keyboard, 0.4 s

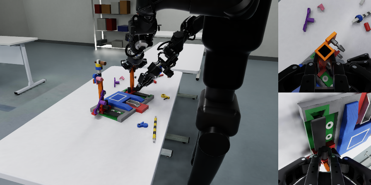R -4 424 1033, -65 75 -10, -46 -50 -73, 16. L -37 321 1042, -16 72 68, 97 -1 24, 22. Camera 470, 0 40 92, 100 0 0

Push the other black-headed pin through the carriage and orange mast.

R> a2 w1 x16 L> x22
